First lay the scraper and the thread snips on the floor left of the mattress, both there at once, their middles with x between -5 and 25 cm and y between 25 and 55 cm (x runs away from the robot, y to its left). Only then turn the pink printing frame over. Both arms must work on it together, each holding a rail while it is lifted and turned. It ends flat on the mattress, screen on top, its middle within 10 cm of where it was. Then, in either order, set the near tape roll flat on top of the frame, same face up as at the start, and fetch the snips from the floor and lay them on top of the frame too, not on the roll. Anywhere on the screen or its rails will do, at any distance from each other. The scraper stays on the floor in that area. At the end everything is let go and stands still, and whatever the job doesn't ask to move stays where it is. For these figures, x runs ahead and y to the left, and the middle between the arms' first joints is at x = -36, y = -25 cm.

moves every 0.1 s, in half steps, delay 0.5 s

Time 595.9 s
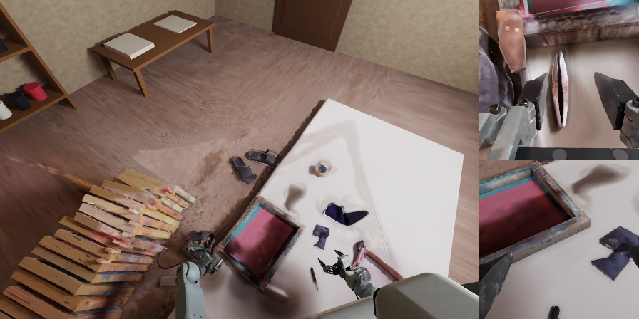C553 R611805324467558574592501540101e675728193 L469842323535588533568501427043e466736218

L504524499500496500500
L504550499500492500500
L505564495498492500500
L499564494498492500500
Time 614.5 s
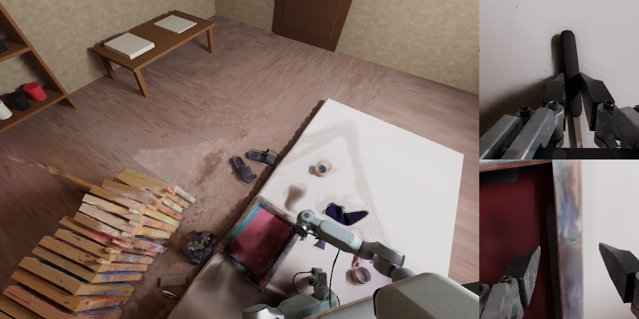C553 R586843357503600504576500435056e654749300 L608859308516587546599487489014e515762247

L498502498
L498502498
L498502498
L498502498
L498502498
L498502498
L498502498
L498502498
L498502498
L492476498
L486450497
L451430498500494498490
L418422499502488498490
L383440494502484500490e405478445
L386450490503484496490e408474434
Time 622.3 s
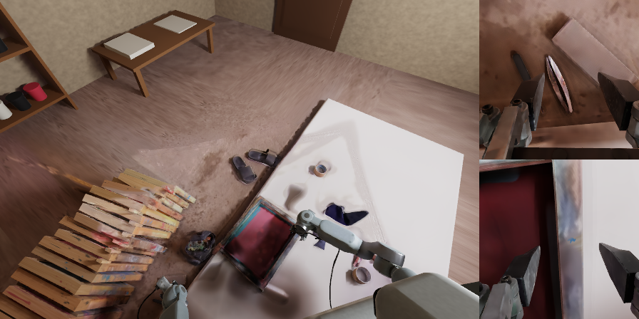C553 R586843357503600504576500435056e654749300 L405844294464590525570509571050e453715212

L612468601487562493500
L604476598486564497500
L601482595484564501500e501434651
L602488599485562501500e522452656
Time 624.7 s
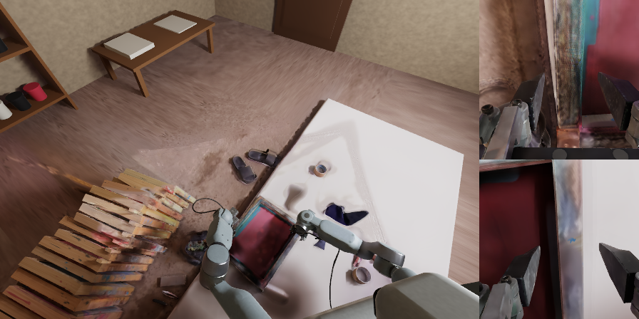C553 R586843357503600504576500435056e654749300 L486843364507599509576500435050e478711287

R500520500 L500520500500500500507
R500542498 L500540500500500500507
R501554494 L500556492498500500505
R502556492 L495558493
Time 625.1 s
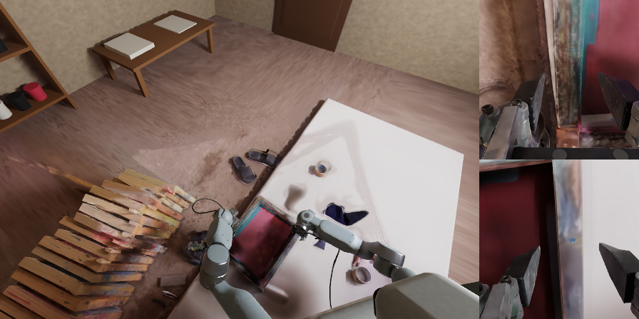C553 R586843357503600504576500435056e654749300 L485843364507599509576500436050e479712288

R503548495 L491548494
R503540495 L491540494
R501522496e492496509 L489524494
R499510496e496496507 L493510494
L493502496
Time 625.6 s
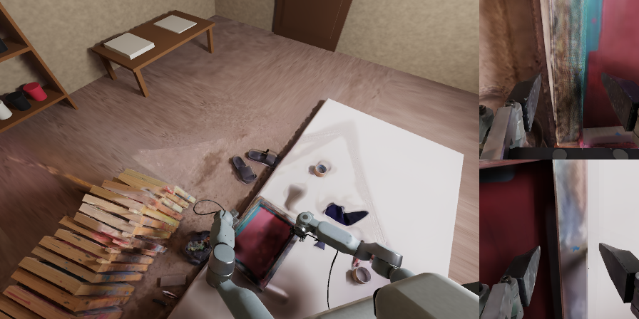C553 R586850357502600504576501435056e652750299 L487850365508599509576500435056e484717289

L496502497
L496502497
L501504496
L501502496
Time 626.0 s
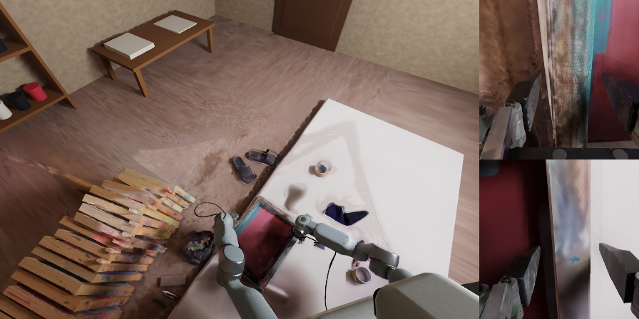C553 R586857356503600504576500435056e649750299 L486856365508599509576500435056e492723290

hold
hold
hold
hold
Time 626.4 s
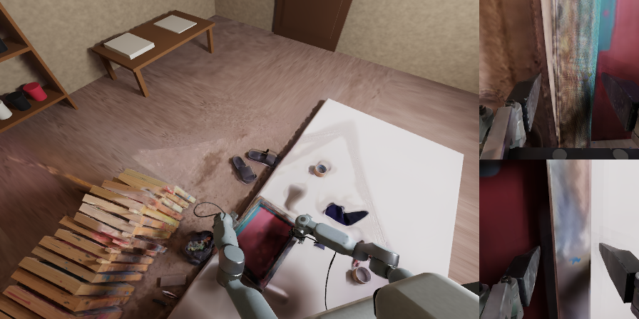C553 R586857357503600504576500435056e649750299 L485856365507599509576500435056e492723290

hold
hold
hold
hold
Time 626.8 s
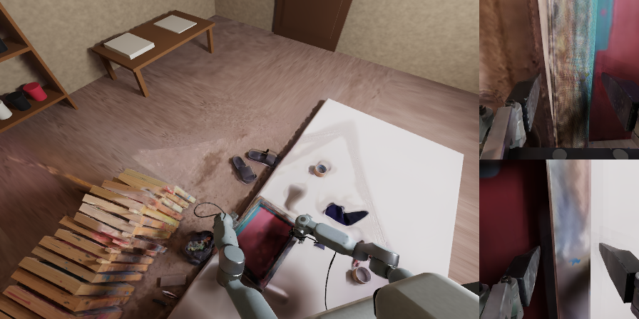C553 R587857357503600504576500435056e649750299 L486857364508599509576500435056e492723290

R500500500500502500460 L500500500500500500460
R500498500500502500460 L500500500500500500460
R498498500500500500460 L500500500500500500460
R498500500500500500471 L500500500500498500471
R500480502500498498471 L500484498502498498471
R501460506502496498471e517486516 L501468496502496498471
R503430525512488492490e527476526 L506456483510488492490
R511412543519480486490 L514454472519480486490
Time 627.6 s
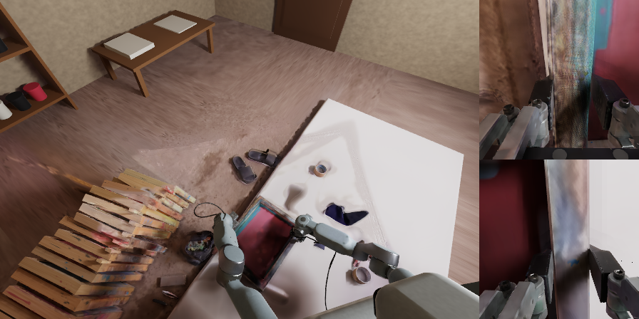C553 R587857357503600504576500435030e650750299 L486857364508599509576500435031e491723290

R506398550524470485490 L519458451525474481490
R509394555528468481490 L528460447529470480490
R509392553532468482490 L536462446530470482490
R504392548534468485490 L538464447532470482490
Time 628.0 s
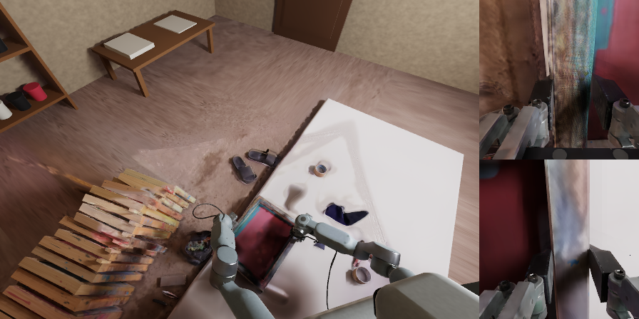C553 R586852357504600505577500437030e651748301 L485854362508599511578501438031e483719286

R503392544534468485490 L543466452532470484490
R496394540535468487490 L541468451532470486490
R495396536537468489490 L542468458535470489490
R493398531537468491490 L543468460535470489490
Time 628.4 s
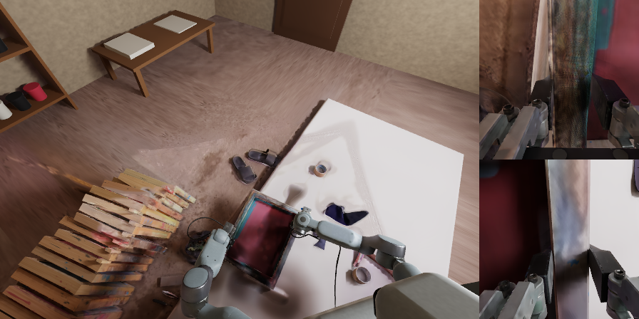C553 R587832367512596525589501454030e656743307 L487846354514594531589501455031e462714266

R493404525536470493490 L544472464535470491490
R491406523538470496490 L541474472536472495490
R493412515539472500490 L537470477537472500490
R496416511540472504490 L537468479536474502490
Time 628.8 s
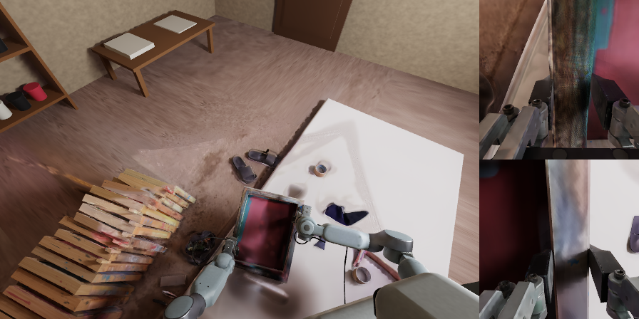C553 R586814375512587547596501472030e661737310 L492840347513584553596501474031e454714248

R499424506539474508490 L532468484536476504490
R504430501539476510490 L531468488537476508490e550574484
R506438493540478515490 L522470494538478512490e559578482
R509444488539480516490e557490451 L515472499538480514490
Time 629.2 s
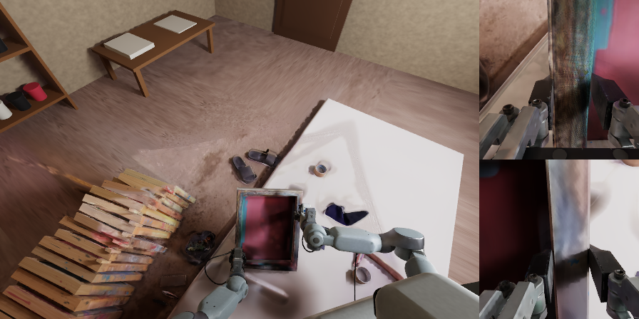C553 R583793380501569573600502497030e671731310 L499832341500562578600502498031e455720237

R511464478537488516490e537510451 L504484511536488514490
R514480472536496516490 L495496522534496513490
R510502473525498509490 L487510522526498512490e557550483
R506512481515500505490 L490518516517500508490e552544478
